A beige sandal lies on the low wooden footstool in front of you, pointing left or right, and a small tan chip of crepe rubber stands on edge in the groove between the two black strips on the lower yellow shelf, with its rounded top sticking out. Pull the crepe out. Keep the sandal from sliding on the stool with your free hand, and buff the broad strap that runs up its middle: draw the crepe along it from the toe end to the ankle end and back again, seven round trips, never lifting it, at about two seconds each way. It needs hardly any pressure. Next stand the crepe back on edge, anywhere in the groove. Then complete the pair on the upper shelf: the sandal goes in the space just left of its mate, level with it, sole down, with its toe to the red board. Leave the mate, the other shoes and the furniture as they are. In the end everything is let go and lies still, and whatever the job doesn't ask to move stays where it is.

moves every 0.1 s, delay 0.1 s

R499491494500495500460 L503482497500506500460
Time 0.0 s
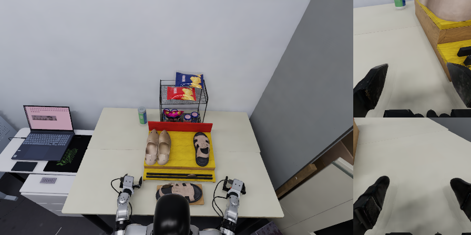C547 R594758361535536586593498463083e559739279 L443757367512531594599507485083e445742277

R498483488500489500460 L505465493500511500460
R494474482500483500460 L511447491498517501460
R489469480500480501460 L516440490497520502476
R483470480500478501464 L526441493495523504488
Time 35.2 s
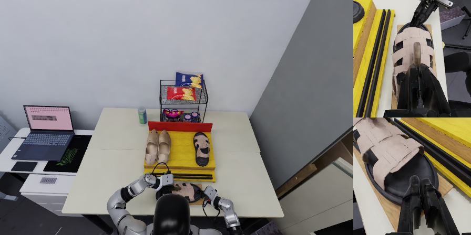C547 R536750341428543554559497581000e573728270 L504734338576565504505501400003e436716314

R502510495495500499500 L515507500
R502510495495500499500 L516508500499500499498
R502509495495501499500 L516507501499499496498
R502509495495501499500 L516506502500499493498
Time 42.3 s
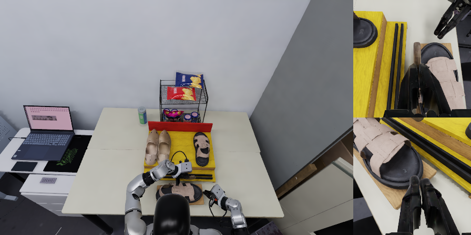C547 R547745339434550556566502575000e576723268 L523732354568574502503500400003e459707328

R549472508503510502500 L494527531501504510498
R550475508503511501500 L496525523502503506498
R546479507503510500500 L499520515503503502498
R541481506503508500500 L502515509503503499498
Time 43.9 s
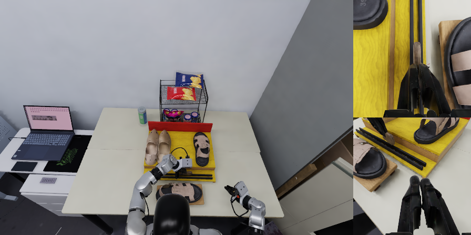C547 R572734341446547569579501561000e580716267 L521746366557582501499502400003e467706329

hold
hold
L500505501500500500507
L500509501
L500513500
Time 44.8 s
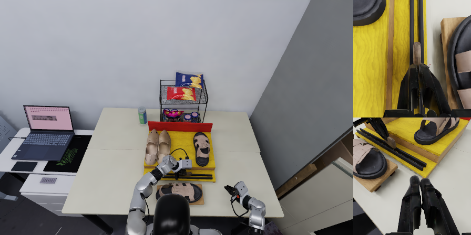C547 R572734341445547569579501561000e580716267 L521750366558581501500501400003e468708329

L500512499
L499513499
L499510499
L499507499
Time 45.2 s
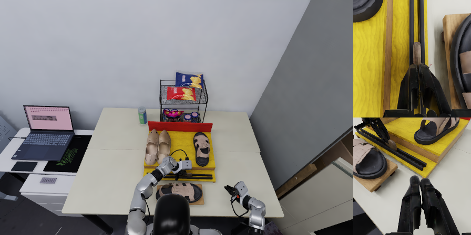C547 R572734341445547569579501561000e580716267 L521752366558581501500501400003e468709329

L499505499
L499505499
L499505499
L499505499
L499503499
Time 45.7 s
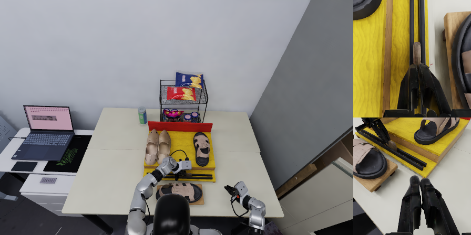C547 R572734341445547569579501561000e580716267 L521753366558581501500501400003e468709328

hold
hold
hold
hold
L500499500500500500540
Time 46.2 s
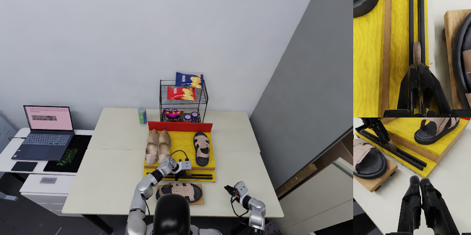C547 R572734341445547569579501561000e580716267 L521754366558582501499501400003e468709328

L500497500500500500540
L496479498500499499540
L493460497500499498540
L485442491501497492536
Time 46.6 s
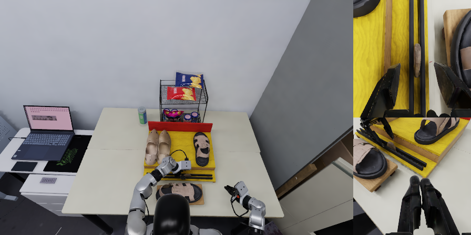C547 R572734341445547569579501561000e580716267 L519751366557582502500503400056e465708328

L481437482500496487520
L472442472501493480506
L468450464501491475500
L463459459503489472500
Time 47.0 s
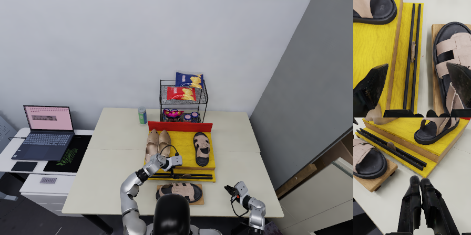C547 R572734341445547569579501561000e580716267 L510734363565575507508503400083e452704327

L463462458505490470500
L466471454506490472500
L468475451508491474500
L480485456508494482500
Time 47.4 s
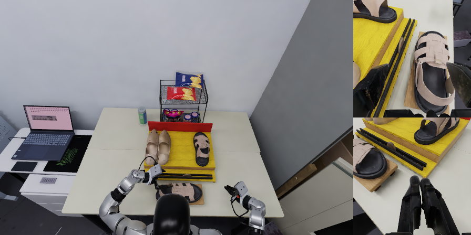C547 R572734341445547569579501561000e580716267 L493728346585549519526493404083e429716305

L490490466509497489500e495518448
L498491483508499494500e501512475
L498495494505500498500
L497497501
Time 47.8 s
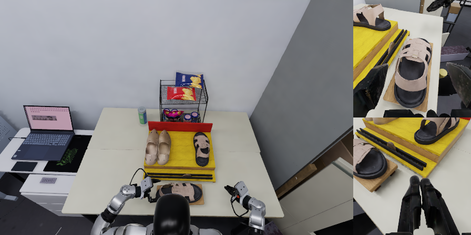C547 R572734341445547569579501561000e580716267 L489726334590535524528494404083e425722287

L498500500
L498501500
L498501501
L498501500
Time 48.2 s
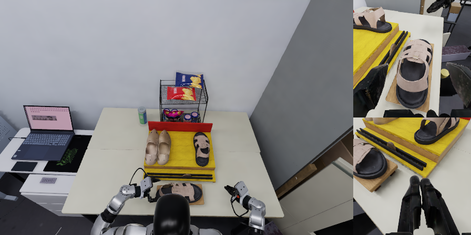C547 R572734341445547569579501561000e580716267 L489725335590534525528497404083e425722287

hold
hold
hold
hold
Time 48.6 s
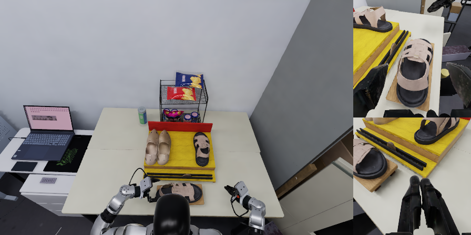C547 R572734341445547569579501561000e580716267 L488725335590535526529497404083e425722287

L505509503499504500500
L511518505499508500500
L515525507500509500500
L515526504499507501500
L513522503500506501500
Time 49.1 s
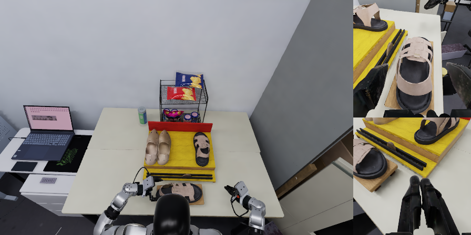C547 R572734341445547569579501561000e580716267 L492730337592534519521496402083e427724290

L509514501500504501500
L508511501
L508509500500502500500
L509509501
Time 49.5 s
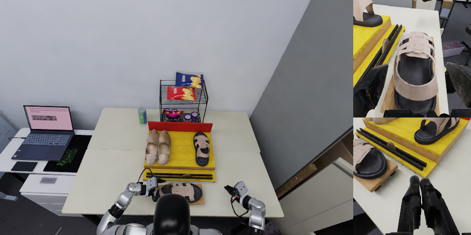C547 R572734341445547569579501561000e580716267 L494736337592535515518495402083e429727292

L507506501
L507506500
L507505500501502500500
L507505501
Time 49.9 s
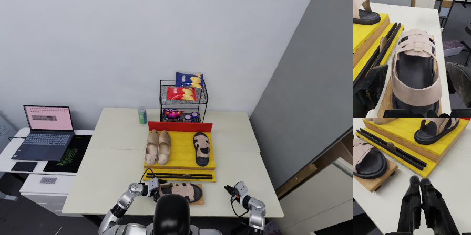C547 R572734341445547569579501561000e580716267 L496739337592536514517495402083e430728292

L507505501
L506503499
L504500499
L503499499
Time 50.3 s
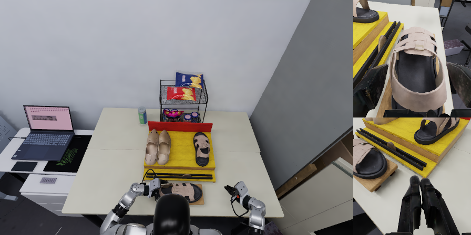C547 R572734341445547569579501561000e580716267 L497741338592536514516495401083e431729292

L503498499
L503498499
L503498499
L503499499
L502499499
hold
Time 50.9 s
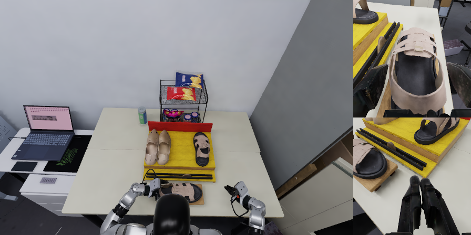C547 R572734341445547569579501561000e580716267 L498740338593535513516496401083e431729293

hold
hold
hold
hold
L500500500500500500460
